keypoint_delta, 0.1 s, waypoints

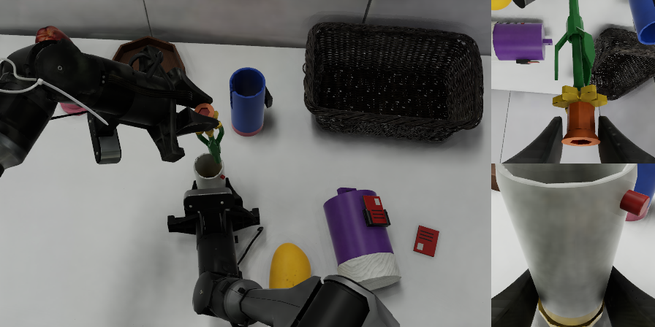R -56 918 371, -10 39 92, 99 0 10, 48. L -53 650 362, 65 73 21, -26 -5 97, 24. Camera 951, 0 91 41, 100 0 0

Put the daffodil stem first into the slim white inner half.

R500502500510500500490500498 L499509507495508487491505508
